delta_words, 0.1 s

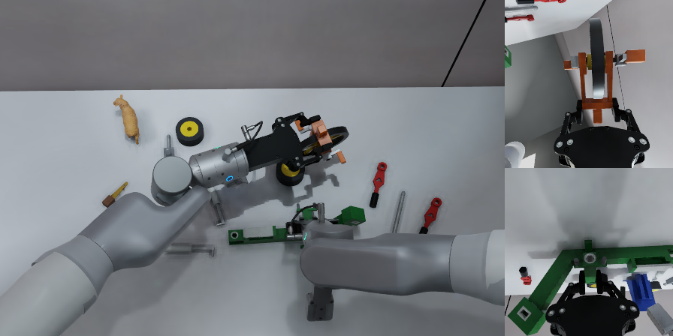R 103 1006 381, -3 86 50, -100 0 -7, 16. L 106 858 482, 91 14 39, -37 -19 91, 44. Camera 1052, 0 90 44, 100 0 0

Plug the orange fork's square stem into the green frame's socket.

R right 2 up 22 away 2 tipaway 0 close 16 L right 0 tipaway 0 close 44
